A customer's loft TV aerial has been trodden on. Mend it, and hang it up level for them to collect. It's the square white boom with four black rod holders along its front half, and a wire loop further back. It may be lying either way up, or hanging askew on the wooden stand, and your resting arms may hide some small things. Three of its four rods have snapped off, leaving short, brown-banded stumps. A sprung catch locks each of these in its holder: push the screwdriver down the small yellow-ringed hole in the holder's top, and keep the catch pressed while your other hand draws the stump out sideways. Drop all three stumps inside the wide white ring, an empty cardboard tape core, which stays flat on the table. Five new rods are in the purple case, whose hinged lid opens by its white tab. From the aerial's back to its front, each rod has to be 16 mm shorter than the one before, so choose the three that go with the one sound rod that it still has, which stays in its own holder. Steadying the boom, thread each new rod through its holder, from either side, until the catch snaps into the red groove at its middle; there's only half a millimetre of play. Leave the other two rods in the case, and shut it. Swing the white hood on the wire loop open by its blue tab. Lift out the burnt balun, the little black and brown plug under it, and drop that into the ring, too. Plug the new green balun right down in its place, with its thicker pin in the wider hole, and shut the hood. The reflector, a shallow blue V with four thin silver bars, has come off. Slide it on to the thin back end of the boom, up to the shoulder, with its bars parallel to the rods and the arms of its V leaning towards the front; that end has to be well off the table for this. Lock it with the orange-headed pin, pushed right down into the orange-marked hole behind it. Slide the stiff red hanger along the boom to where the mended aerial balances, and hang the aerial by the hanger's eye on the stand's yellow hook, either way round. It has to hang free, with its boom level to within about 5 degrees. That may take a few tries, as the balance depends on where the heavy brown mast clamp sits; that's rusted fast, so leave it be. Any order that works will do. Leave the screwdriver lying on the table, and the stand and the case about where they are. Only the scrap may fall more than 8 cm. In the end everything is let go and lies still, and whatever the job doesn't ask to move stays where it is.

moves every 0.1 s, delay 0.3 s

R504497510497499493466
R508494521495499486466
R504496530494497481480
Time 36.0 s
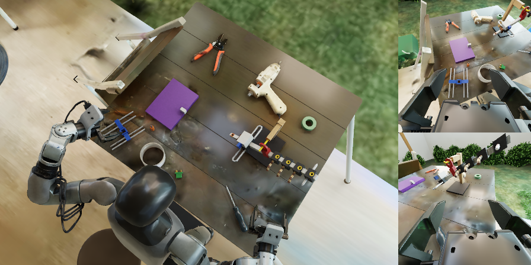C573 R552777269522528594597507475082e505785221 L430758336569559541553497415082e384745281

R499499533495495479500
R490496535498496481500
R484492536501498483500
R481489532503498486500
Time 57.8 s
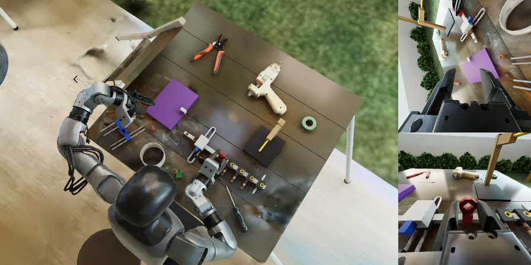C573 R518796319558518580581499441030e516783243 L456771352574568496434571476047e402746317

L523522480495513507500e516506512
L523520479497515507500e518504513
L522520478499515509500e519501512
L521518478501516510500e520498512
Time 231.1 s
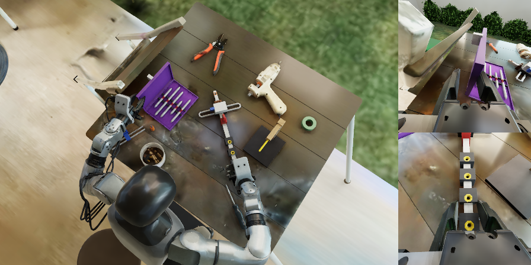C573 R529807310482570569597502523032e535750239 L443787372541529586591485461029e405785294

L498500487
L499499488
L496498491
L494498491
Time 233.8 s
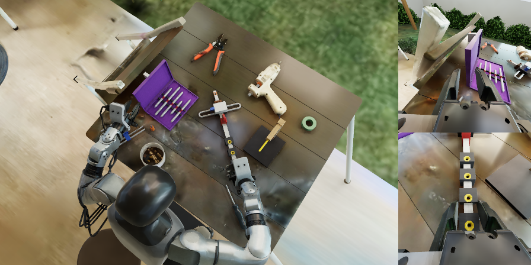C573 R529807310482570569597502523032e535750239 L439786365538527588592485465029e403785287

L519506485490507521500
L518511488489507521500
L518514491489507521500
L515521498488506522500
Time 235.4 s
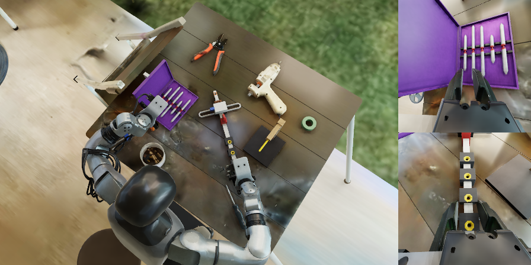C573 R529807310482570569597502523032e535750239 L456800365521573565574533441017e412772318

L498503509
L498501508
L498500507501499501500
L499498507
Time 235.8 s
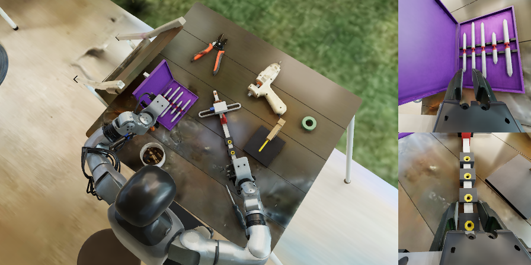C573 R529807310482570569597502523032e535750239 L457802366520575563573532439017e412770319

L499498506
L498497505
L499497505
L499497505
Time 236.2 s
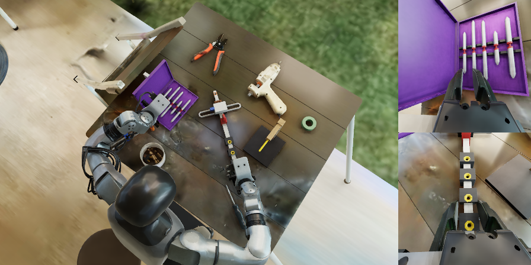C573 R529807310482570569597502523032e535750239 L457803367519575563572533439017e412770319

L499497505
L499496505
L499496505
L499497504
L498497504
L498497504
L499497504
L499496505
L499496505
L499497504e501499501
L498497504e500499501
L498497504e500499501
L498497504e500499501
L499497504
L499497504
L499497504
L499497504
L499497504
L499497503
L499497503
L499497503
L499497503
L499497503
L499498503
L499498503
L499499502
L499499502
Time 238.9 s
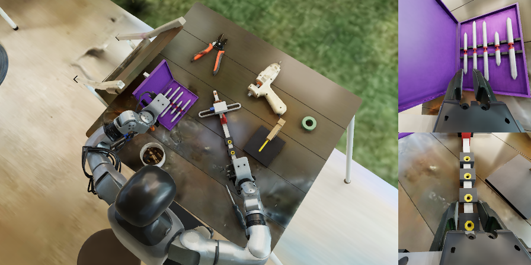C573 R529807310482570569597502523032e535750239 L457803367519575563572533439017e413770320

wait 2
L499501503
L499504504
L498506505501499499500
L498508504
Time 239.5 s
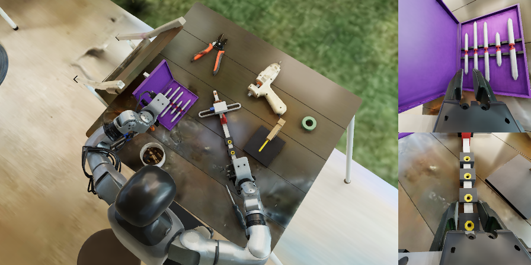C573 R529807310482570569597502523032e535750239 L456803368519575564572533440017e412770320

L499509505
L500509505
L501510506
L503509506
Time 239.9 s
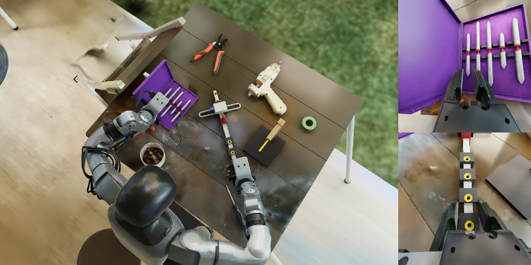C573 R529807310482570569597502523032e535750239 L456805370519574565574533441017e412770319

L502507504
L501505500
L500505498
L500505497
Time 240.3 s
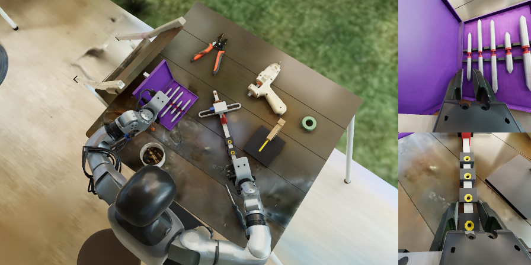C573 R529807310482570569597502523032e535750239 L456806372519573565574533441017e413770320

L500505497498501500483
L500505497498501500483
L499504498499500500494
L499504499499500501494
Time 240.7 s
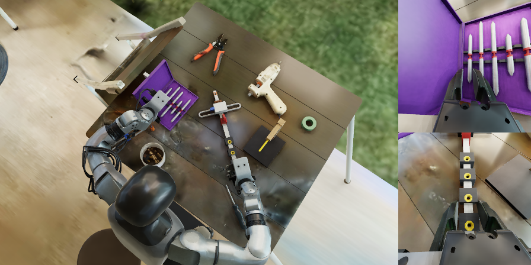C573 R529807310482570569597502523032e535750239 L457807372520573566574533441012e413770320

L499503499499500501494
L498498495
L497492491
L496483487
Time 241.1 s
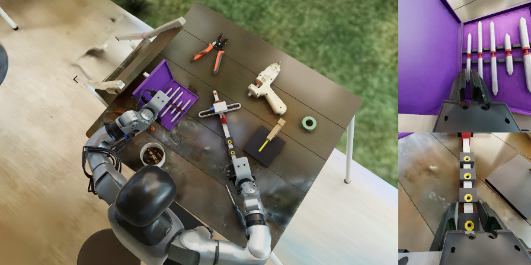C573 R529807310482570569597502523032e535750239 L457807372520573565574532441007e413770319

L498477485
L508484476496506497494
L518494467493511494494
L516499474494509495494
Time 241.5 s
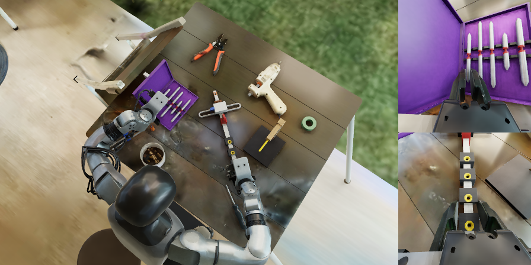C573 R529807310482570569597502523032e535750239 L455803370519573565574533442007e412770319

L518501474494510494494
L522504470492512493494e497500497
L521504472492511493494e497500498
L523504471492512493494
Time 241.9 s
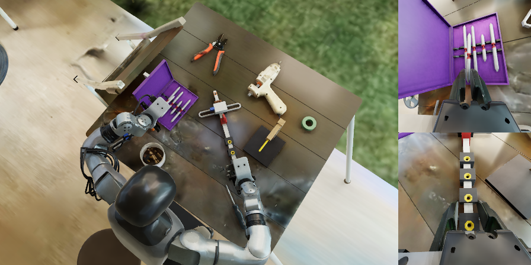C573 R529807310482570569597502523032e535750239 L459800361528576559570526433007e410770318

L526506467491513492494
L522505471492511493494
L523505471491511493494
L526504469490512493494
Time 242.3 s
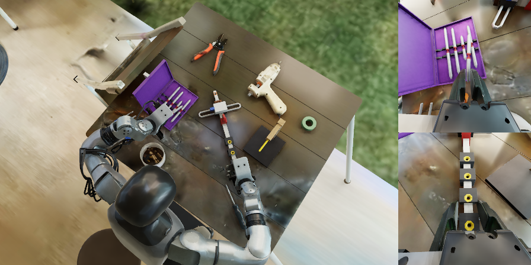C573 R529807310482570569597502523032e535750239 L468801351543577547561514422007e410771318

L523504472492511494494
L523504471491511494494
L526504469490512493494
L525503472491510494494
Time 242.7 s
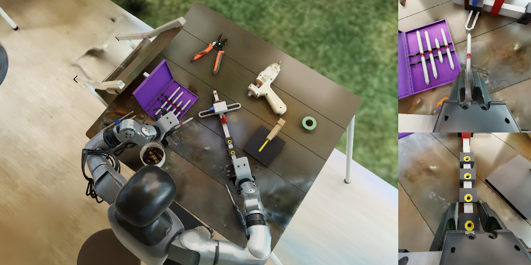C573 R529807310482570569597502523032e535750239 L474802343553577535552503415007e412773317

L524504471490509495494
L525505468488509496494
L525505466487509496494
L524506465487509498494
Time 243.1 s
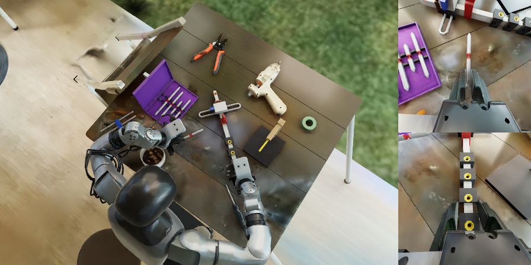C573 R529807310482570569597502523032e535750239 L483802334563575521541490409007e416776317

L523506464487508498494
L522506465487507499494
L515505474490505499494
L512503478492505500494
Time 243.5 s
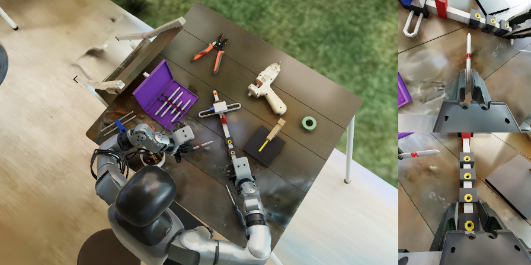C573 R529807310482570569597502523032e535750239 L493803322568573503531475408007e422779318

L511502479493504500494
L512501479492504499494
L510502482493504499494
L508501485494504499494
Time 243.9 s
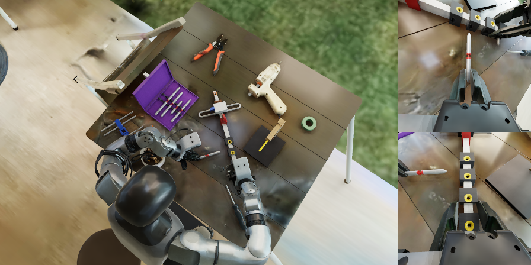C573 R529807310482570569597502523032e535750239 L497804316568573494527467410007e427781317

L507500486495504499494
L506500487496503500494
L506500487496503500494
L506500487496503500494e508506495
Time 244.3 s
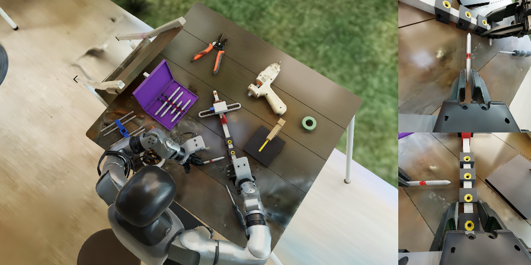C573 R529807310482570569597502523032e535750239 L500805312568572487524461411007e430782316

L506500488496503499494e508506494
L504499490497502499494
L501500495
L500500495
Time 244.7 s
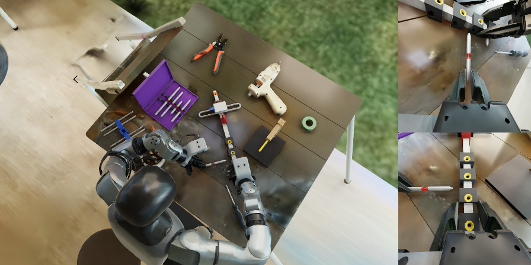C573 R529807310482570569597502523032e535750239 L502805309568571484523458412007e431782316

L500499494
L501499493
L501499493
L501499493
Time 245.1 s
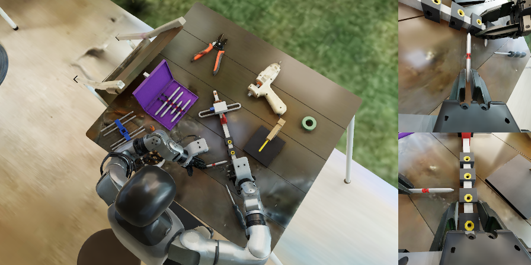C573 R529807310482570569597502523032e535750239 L502805309568571483523457413007e432783315

L501499493
L501499493
L501499493
L501499493
L501499493
L500500494
L500500495
L500500497
L500500497
L500500498
L500500498
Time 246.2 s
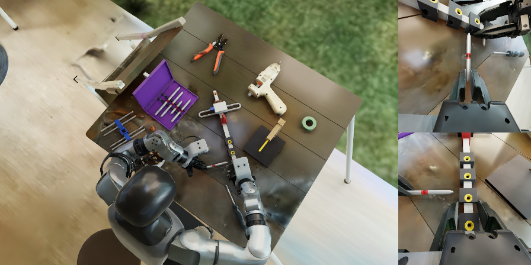C573 R529807310482570569597502523032e535750239 L502805308568571482522457413007e433784315

L500500498
L500500498
hold
L500500498
L500500498
L500500498
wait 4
L502501500
L503501500
L504503501
L504503503501500500494
L504503504
L504502504
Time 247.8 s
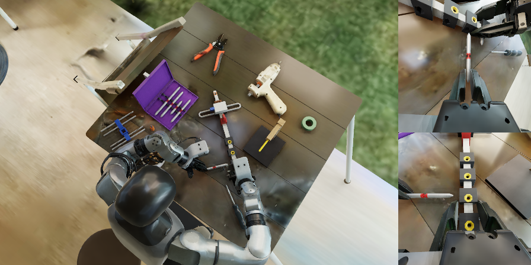C573 R529807310482570569597502523032e535750239 L503805306568570480521455413007e433784315

L505502504
L507501504
L508501505
L508501505
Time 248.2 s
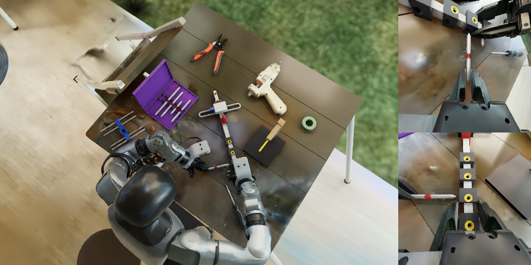C573 R529807310482570569597502523032e535750239 L504806307568570480520455413007e434784314

L509501505
L511500506
L515500508
R496500500 L519499509
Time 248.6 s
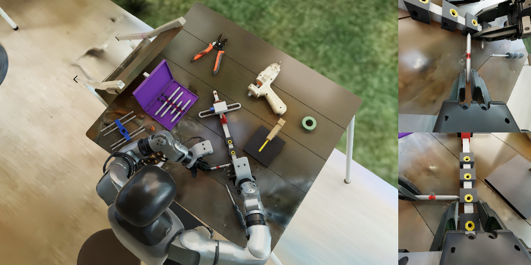C573 R529807310483570569597502523032e535750239 L506806307568570479520455413007e436783315

R494500500 L522498510
R490500501501497503500 L523497512501497498494
R486500501500496504500 L524496513501496498494
R483500501500495506500 L525495515502495497494
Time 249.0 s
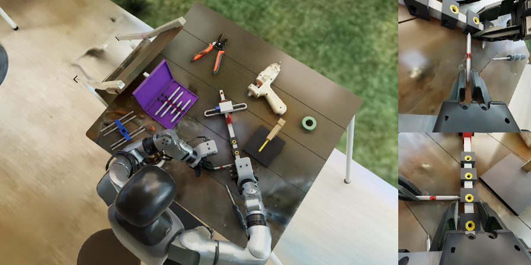C573 R533807309488571569598498520033e535750238 L509807307566572478519455412007e440782316

R479501501500494507500 L521495514502494497494
R475501502501493508500 L519495515502493497494
R472501503501492508500 L520495515503493496494
R471501502500492509500 L521495516503493496494
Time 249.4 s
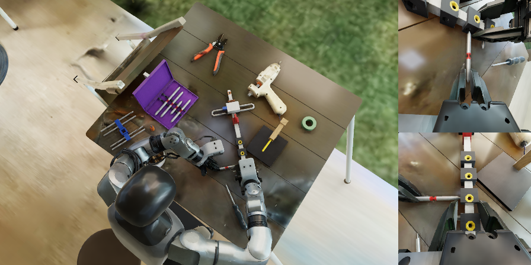C573 R537807309494572569599494515034e535749238 L514807307564572474516454413007e445780317

R469501502500491509500 L522495517503492496494
R467501503500491510500 L522494516503492496494
R465502503500490511507 L522494517504492496494
R463502503500490511500 L519494517504492495494
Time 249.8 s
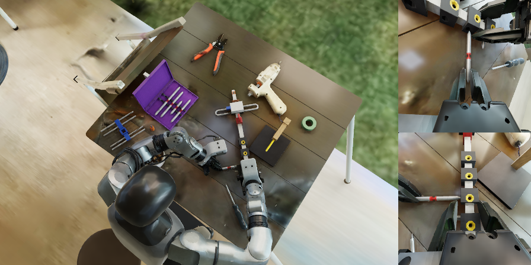C573 R539806309497572570599492513035e535749238 L516807307563572472515453413007e447778317

R465502503500490510500 L500500500500500500494
R465502503501490510500 L500500500
R463502503500489511500 L499499499
R465502503500490510500
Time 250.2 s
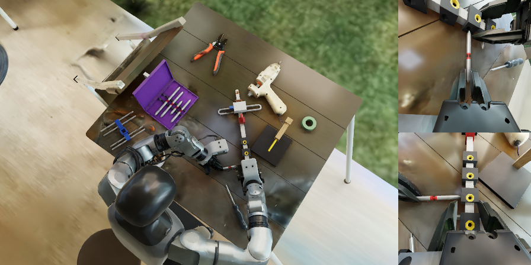C573 R540806308497572569599491513036e535749237 L517807307563572471514452413007e448778317

R466502503500491510500 L502499501
R466502504500491510500 L502499502
R466502504501491510500 L503499502
R467502504501491510500 L503500502
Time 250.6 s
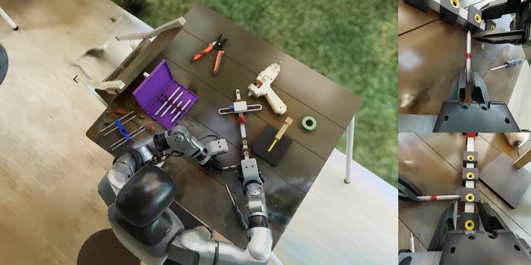C573 R539806308496572569599492514036e535749237 L516807307563572470515451414007e448778317

R467501504501491510500 L503500502
R467502504501491510490 L503500502
R467502504501491510490 L503499502
R466502504501490510467 L504499502
R466502504500490510469 L504500502
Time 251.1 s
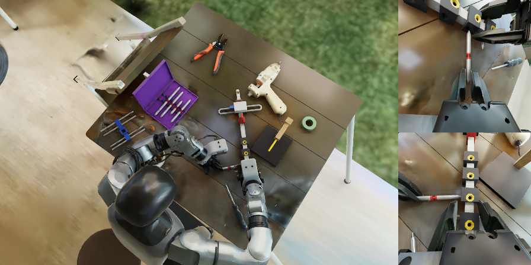C573 R539806308496572569599492513034e535749237 L516807307563572470514451414007e448778317

R466502503500490510469 L504500502
R466502503500490510469 L504500502
R466502504501490510490 L504499502
R466502504501490510490 L504499502
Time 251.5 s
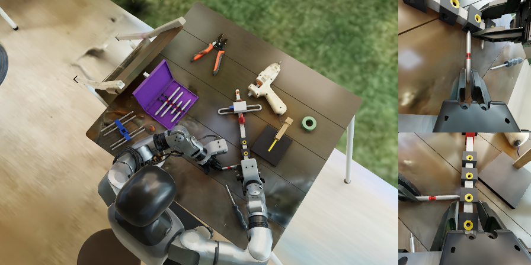C573 R539806308497572569599492513032e535749237 L516807307563572470514451414007e448778317

R466501504501490510490 L497498502502498500494
R466502503500490510490 L490498503503497501494
R467502503500491510490 L484496502503497500494
R472501503501492508490 L483495503503497500494
R477500503501494507490 L484494503503497500494
R483500503501496505490 L488494504503497500494
R489501502500498503490 L491494504502497499494
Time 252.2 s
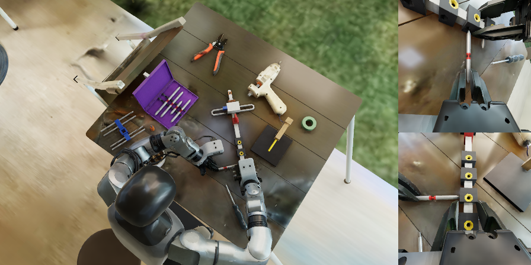C573 R535807309490572569598496518031e535749238 L511807307562573472516453413007e445780317

R494500501 L496494504
R496501501 L496495504
R498501500 L495496504501498500494
L493497504
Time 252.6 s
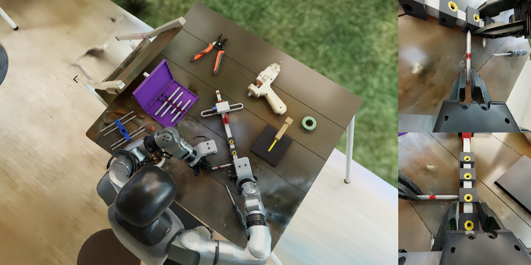C573 R530807310483571569597501523030e535750238 L506806307562575475519456412007e440781316

L493497502502498500494
L493497503e490496505
L496497503e493496505
L499498502
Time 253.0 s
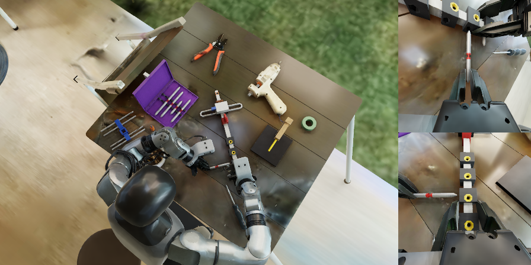C573 R530807310483571569597501523030e535750239 L504806307562575477520457412007e438781317

L502497499
L501498501
L502498502
L501499502
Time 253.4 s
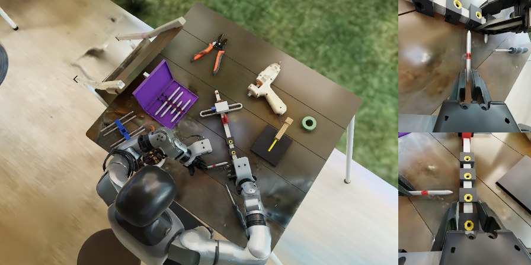C573 R530807310483571569597501523030e535750239 L502806308562575478521458412007e436781317

L501499502
L501499502
R499500500500499500514 L501499502
L501499502
L501499502
R505499500500501499491
R506499500500501499490
